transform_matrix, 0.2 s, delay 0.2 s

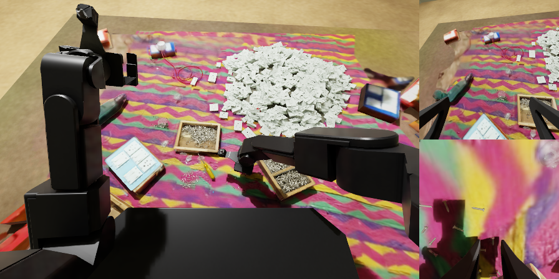R 494 -105 23, 0 0 -100, 95 -30 0, 25. L 604 266 446, 83 9 -55, 1 -99 -15, 99. Base. Camera 219 24 751, 49 1 -87, 0 -100 -1
right matrix: 0.299 0.954 0.001 0.494 0.954 -0.299 0.004 -0.105 0.005 0.000 -1.000 0.023; gripper: 0.025
left matrix: 0.555 0.013 0.832 0.604 -0.115 -0.989 0.092 0.266 0.824 -0.146 -0.547 0.446; gripper: 0.099
base: 0.000 0.000 0.000

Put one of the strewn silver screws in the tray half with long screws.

right matrix: 0.301 0.954 0.005 0.500 0.954 -0.301 0.002 -0.104 0.003 0.004 -1.000 0.018
left matrix: 0.555 0.013 0.831 0.604 -0.115 -0.989 0.092 0.266 0.824 -0.147 -0.548 0.445
